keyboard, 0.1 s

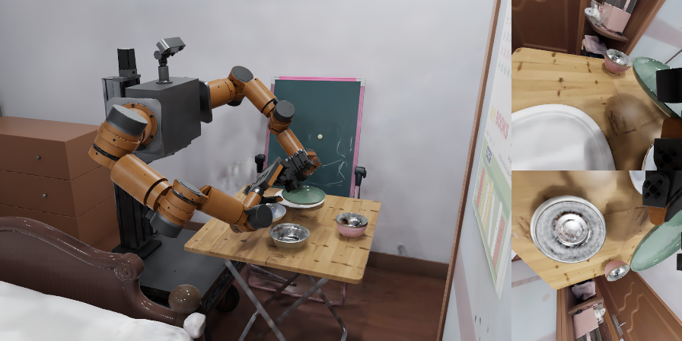R 119 704 1663, 65 74 16, -67 66 -34, 41, tips -95 -77 146, -98 -118 152, -74 -135 148, -37 -91 43, -19 -109 35. L 180 728 1775, 23 81 -54, 11 -58 -81, 0, tips -99 86 136, -86 94 125, -43 76 98, -37 90 44, -18 109 36. Camera 862, 0 34 94, 100 0 0

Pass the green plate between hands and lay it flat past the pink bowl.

R> d6 f7 w3 j1 x2
